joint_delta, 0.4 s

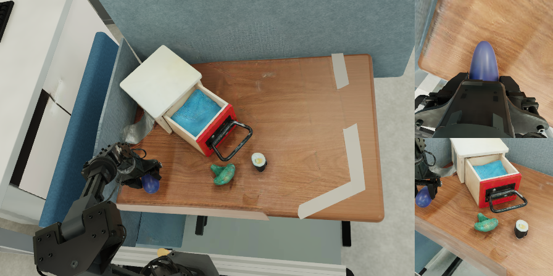R joints 31 5 39 -4 43 1, 221 118 46, -1 0 -100, 53 -85 -1, 38. Camera 15 -248 765, 38 30 -87, 17 -95 -25

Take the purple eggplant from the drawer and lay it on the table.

R499526511503469498488
